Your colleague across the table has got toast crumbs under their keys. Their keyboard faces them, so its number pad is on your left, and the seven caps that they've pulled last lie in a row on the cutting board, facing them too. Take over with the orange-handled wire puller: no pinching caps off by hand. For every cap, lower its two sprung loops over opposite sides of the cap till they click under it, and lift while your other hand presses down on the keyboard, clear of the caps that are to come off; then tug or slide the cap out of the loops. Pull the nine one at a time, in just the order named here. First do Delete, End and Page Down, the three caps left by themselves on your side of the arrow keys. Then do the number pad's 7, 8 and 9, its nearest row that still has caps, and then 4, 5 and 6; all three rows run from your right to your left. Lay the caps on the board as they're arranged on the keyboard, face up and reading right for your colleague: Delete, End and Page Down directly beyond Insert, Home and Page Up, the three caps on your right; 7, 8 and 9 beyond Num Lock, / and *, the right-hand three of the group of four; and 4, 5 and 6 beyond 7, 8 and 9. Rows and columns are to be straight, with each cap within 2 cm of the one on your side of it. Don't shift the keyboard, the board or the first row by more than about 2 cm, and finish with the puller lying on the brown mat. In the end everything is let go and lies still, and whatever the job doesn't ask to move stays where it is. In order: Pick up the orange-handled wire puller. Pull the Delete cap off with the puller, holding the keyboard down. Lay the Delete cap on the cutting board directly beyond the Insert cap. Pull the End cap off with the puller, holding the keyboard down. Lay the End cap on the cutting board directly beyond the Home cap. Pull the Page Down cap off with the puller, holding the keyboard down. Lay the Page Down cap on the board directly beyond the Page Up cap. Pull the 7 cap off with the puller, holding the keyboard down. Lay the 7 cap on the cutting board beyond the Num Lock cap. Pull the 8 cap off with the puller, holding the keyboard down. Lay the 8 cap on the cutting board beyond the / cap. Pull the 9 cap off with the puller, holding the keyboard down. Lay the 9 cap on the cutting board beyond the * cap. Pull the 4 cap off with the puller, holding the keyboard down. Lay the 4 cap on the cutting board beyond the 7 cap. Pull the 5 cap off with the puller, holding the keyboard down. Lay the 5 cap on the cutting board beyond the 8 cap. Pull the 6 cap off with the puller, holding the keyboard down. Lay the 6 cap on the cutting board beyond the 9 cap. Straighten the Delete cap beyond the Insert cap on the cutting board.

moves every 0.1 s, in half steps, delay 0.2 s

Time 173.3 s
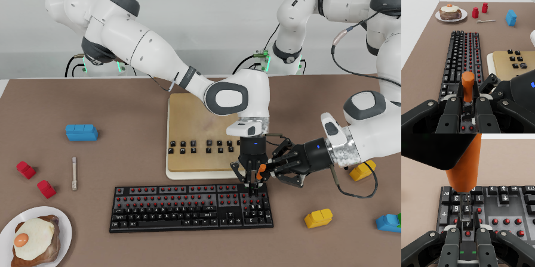C554 R540701339504568426400501496016e434632440 L539670341415553497496499600013e643634453

hold
hold
hold
hold
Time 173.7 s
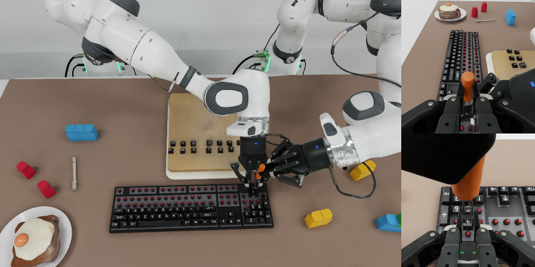C554 R540701339504568426400500495016e434632440 L539671341416553497496499600013e643634453

L499498498
L498496496
L498496496
L499498498
L497498499
hold
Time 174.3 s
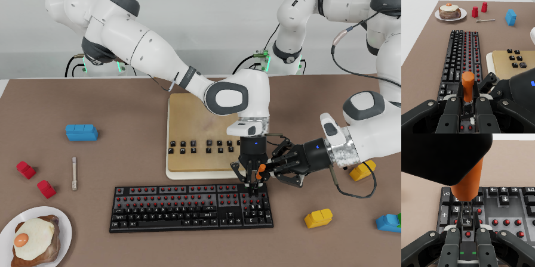C554 R540701339503567426400500495016e434632440 L539670341415553497496499600013e643634453

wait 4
R499500503
R497500504
R496498511
R495498516
R485492528
R477486538
R462478548 L500500496
R448470557 L501500493
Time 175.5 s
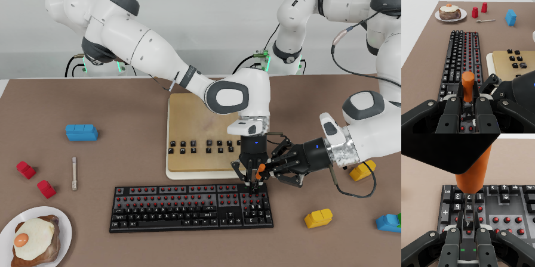C554 R540701342504568427400500494016e432630440 L539670341415553497496499600013e643634453

R433466567 L501500484
R421470573496504502490 L500500478
R408478580496504502490 L501504470
R401486583496504502490 L499506462499500503490
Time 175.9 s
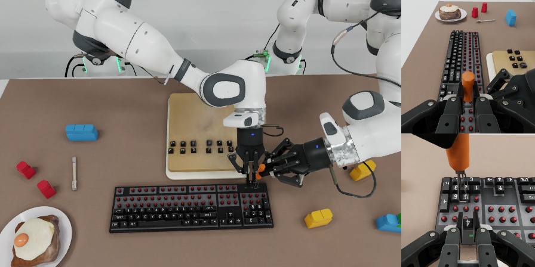C554 R537698348505569427400501494016e427623440 L539670341415553497496500600013e643634453

R396494583497504504490 L497514459
R394496582 L497520459
R398500578 L496526462
R400502573 L496532466503504505490
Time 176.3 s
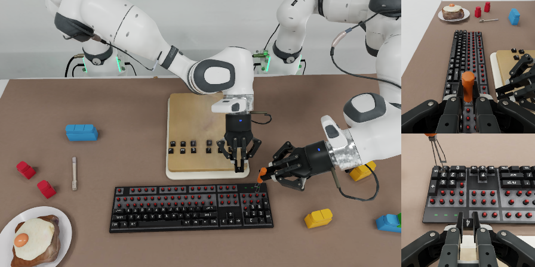C554 R526696360504568427400500494016e418611443 L539671337416554495495501600013e641634452

R407508565 L495538473505504506490
R412514557 L495542478505504506490
R422520546 L495544482504502504490
R431522537 L497544486503502505490
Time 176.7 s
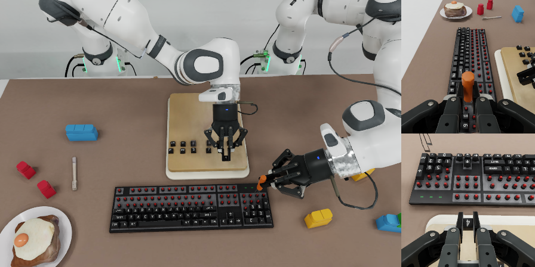C554 R518697368504568427400499494016e413603446 L539676334415553495495501600013e640637450

R444520526 L496544488
R454518519 L498542487
R461514511498504496490 L496540487
R465510506498504496490 L495538485
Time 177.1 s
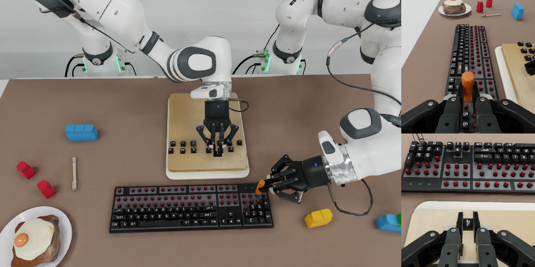C554 R514700372503568427400498494016e411601448 L539681335415552497496500600013e639640449

R468508503498504496490 L493534486
R469506500 L493530486
R469510500 L495524485
R469512500 L496520487
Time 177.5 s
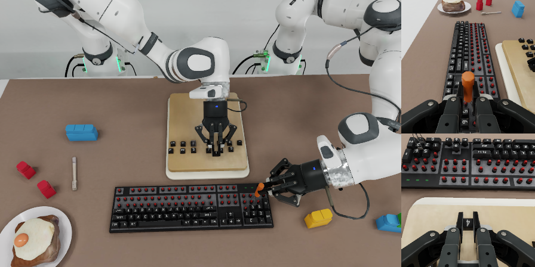C554 R514701372504568427400499494016e411601448 L539685334415552497496500600013e640641448

R469518500 L496516487
R469520500 L496514487
R468522498 L496514487
R468522498 L496514487
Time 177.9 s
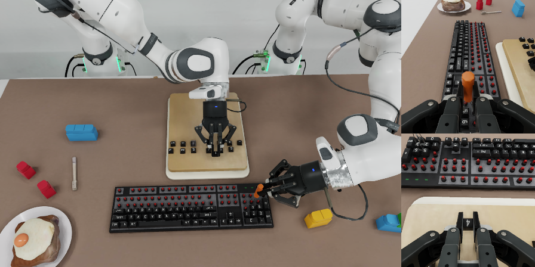C554 R513702373504567426400499494016e411601448 L539685334414552497496500600013e639642448

R469520500 L496512487
R470518499 L498510487
R473514500 L498506492
R473512500 L500502496
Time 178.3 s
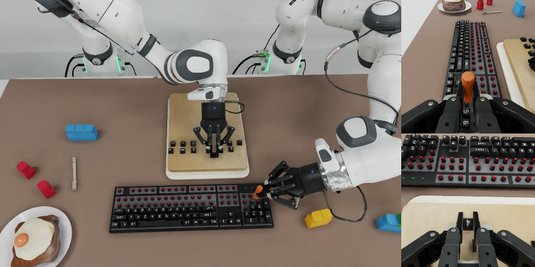C554 R512703372504567426400498494016e410601448 L539687333414551497496500600013e639643447

R473512500
R473512500 L504494503
R475508499 L502494504
R481500498 L503496505
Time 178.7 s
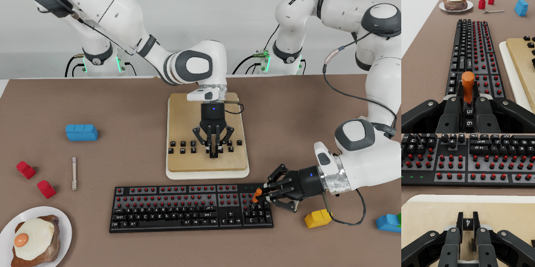C554 R511705373504568427400500495016e410601448 L539687332414551496495500600013e638644447

R488490499 L501496506
R492490502 L503498505
R497492504 L503498505
R499496503 L503500505
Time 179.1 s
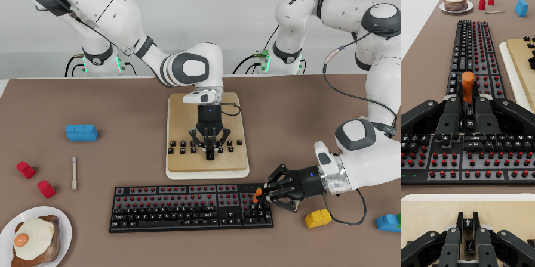C554 R509705372504567426400500495016e410600449 L538687332414551496496500600013e638644447

L504500504
L504500503
R502504499 L504500503
R502504499
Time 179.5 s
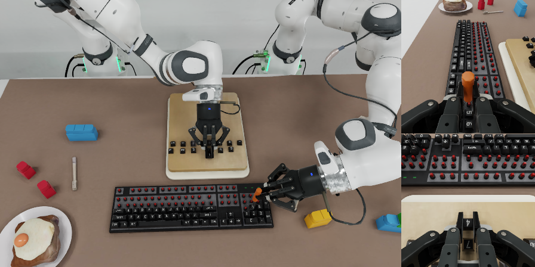C554 R509704372503567426400500495016e410599450 L538687332414551497496500600013e638644447

R503504501
R503504501
R503504501
R503504501
R503504501
R503504501
R503504501
R502504499
R504504498
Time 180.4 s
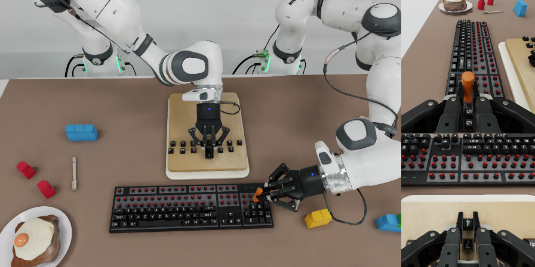C554 R508705373503567426400500495016e410599450 L539687332414551497496500600013e638644447

R504502498
R504502498
R504504498
R504506498
R504508498500500500514 L501500502501500497490
R504508498500500500506
R505508497500500500506 L500502500502500495490
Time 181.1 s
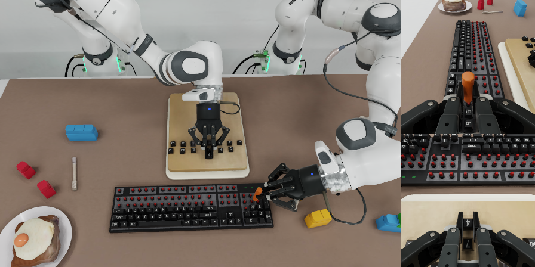C554 R508705373503567426400500496016e410599449 L539687333414551497496500600013e638644447

R505506497
R505498497
R504490496 L499504498
R504476496 L496504497
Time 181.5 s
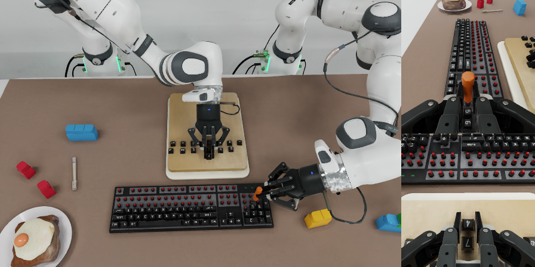C554 R508705373503568426400500496021e410599449 L539686333415553497496499600013e638643447

R504462496 L496504497
R510454493 L496502497
R513446489 L496500497
R518452482 L496500497
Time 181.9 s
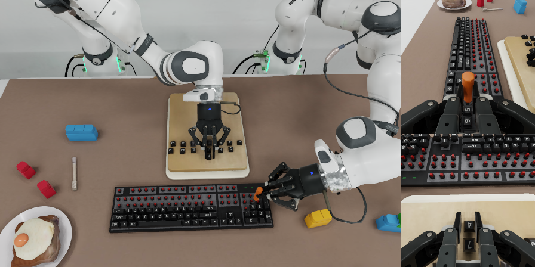C554 R510703372503568427400501497021e410599449 L539687333415553497496499600013e638643447

R523460475 L498498496
R535472467 L500500496
R549484460 L502500495
R563496452 L502502495
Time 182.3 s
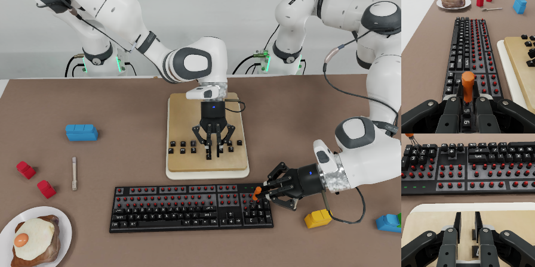C554 R513698369504568426400502496021e411600449 L538687333415553498497499600013e638643447

R572508444 L500504496
R580514437 L500506496
R583516434 L500508496
R580516433 L499508494
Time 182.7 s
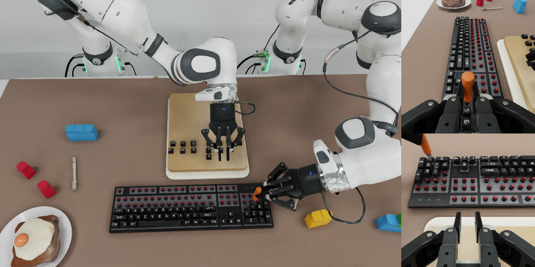C554 R522696363505567426400502495021e416605446 L539688333416554498497499600013e638643447

R579514434 L499510494
R571518440 L497510495
R564520445 L497512495
R554528455 L496512493
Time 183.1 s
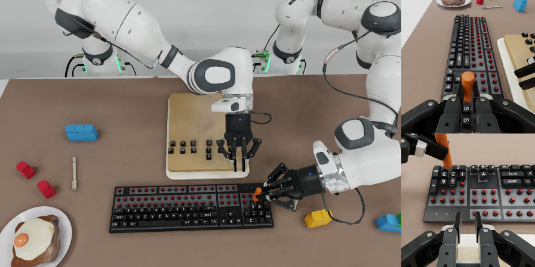C554 R533697354505567426400502495021e424616442 L539689334416554498496498600013e638643447

R544534462 L496512493
R532540470 L497514495
R521538476 L497516495
R513526482496502504500 L497516495
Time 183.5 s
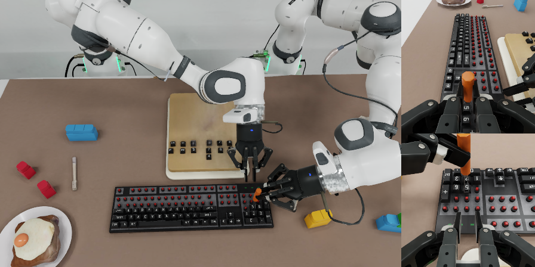C554 R540703350505569427400502495021e430625440 L539689333416554498496498600013e638643447

R508518485496500504500 L497516495
R507512487494500505500 L496516496
R507506487493498504500 L495516494
R507504487493498504500 L496514496
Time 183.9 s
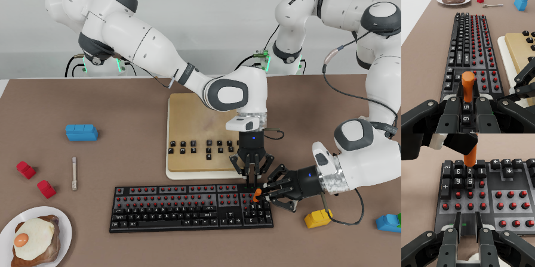C554 R540708349504570428400502496021e433629440 L539690333416555498496498600013e638643447

R507502487493498504500 L496508496
R508502489493498504500 L496504496496500504490
R508500489493498504500 L496504496
R510500488492498502500 L494504496
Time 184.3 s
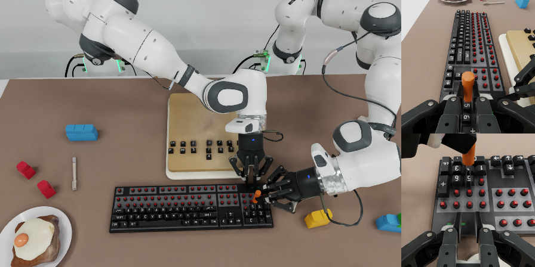C554 R540710349503570429400501496021e433630440 L539692333417555497495498600013e637643447

R510500488492498502500 L495504498
R510502488492498502500 L495504498
R508504489492498502500 L495502498
R509506491494498501500 L496502500
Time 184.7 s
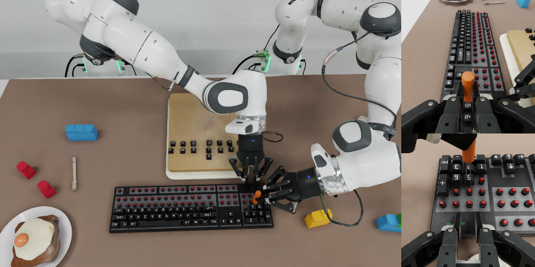C554 R540710349503570428400501496021e433631440 L539692333417555497495499600013e637643447

R509508491494500501500 L496500500
R509510491494500501500 L496500502
R509510491494500501500
R509510491
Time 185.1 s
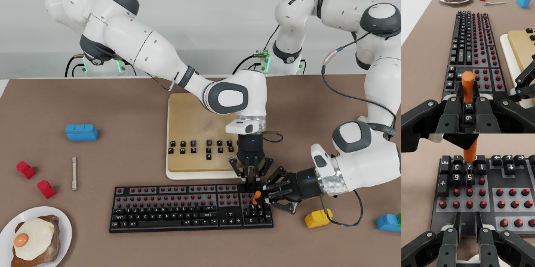C554 R540710349503569428400500496021e433631440 L539692333416555497496500600013e637644447

R507510492
R507510492
R505510493
R504510496
R504510496
R503510496
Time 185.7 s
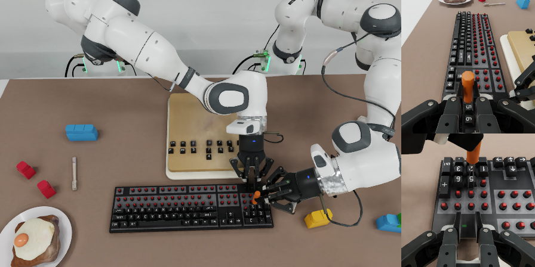C554 R541710348504568427400500495021e434632440 L539692333416554497496500600013e637644447

R502510499
R500510500
R498510501
R498514501
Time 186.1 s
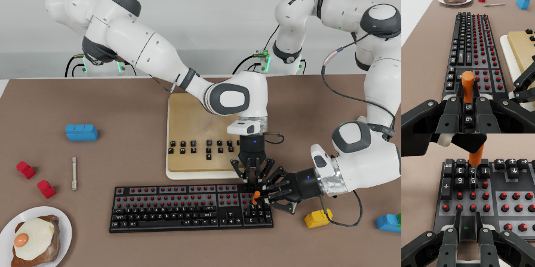C554 R541710347504567426400500495021e434632440 L539692333416554497496500600013e638644447

R498518501
R498522501
R498526501
R498526501 L501496502
R497526504 L501490502
R497526504 L501480502
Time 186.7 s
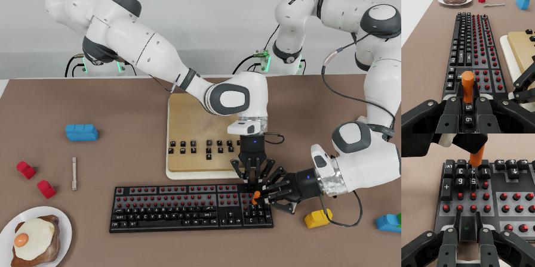C554 R542710347504567425400500495021e434632440 L538692333416553497496500600013e638645447

R497526504 L501470502
R497526504 L501460502
R497526504 L501450502
R497526504 L501446502
R497526504 L504446503
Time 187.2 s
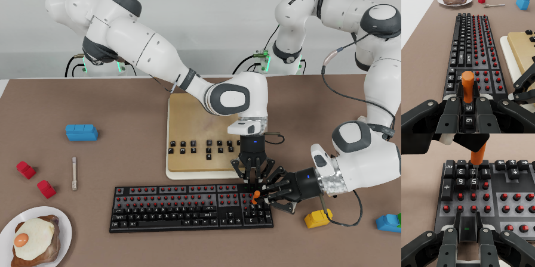C554 R542710347504566425400500495021e435633440 L538690332415553496496501600013e638644447

R497522504 L506456504
R497516504 L510466506505500497490
R497500504503502501534 L512474510507500496490
R497486504503502501534 L512476514507500496490
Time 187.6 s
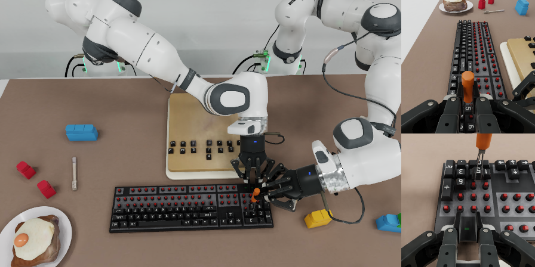C554 R542710347504566425400500495022e435633440 L537686332414552495496502600013e638644447

R496466500503502501533 L512478528507500496490
R496450496503502501521 L511478539507500496490
R496448496503502501509 L509478540507500496490
R493448490 L509480545506498495490
